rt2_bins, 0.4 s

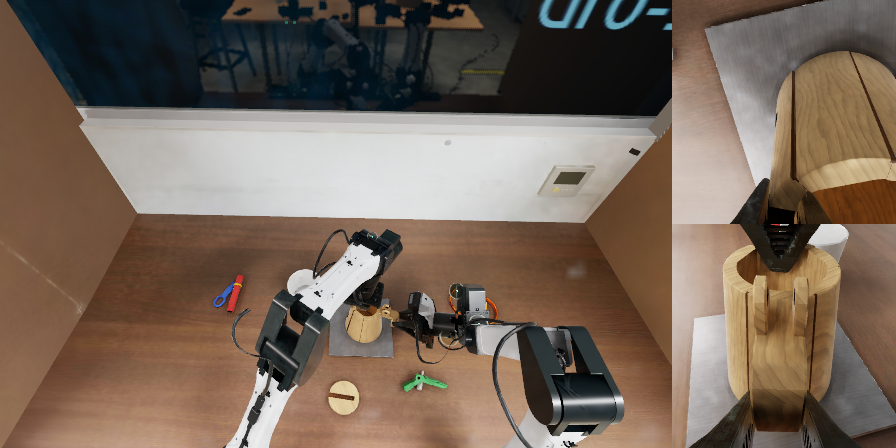R 342 -82 89, 25 90 -36, 96 -27 0, 21. L 370 28 110, 3 13 -99, -21 -97 -14, 12. Camera -45 70 889, 66 1 -75, 3 -100 1

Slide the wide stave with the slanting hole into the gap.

0 128 128 128 128 128 128 211 128 132 128 132 128 127 255
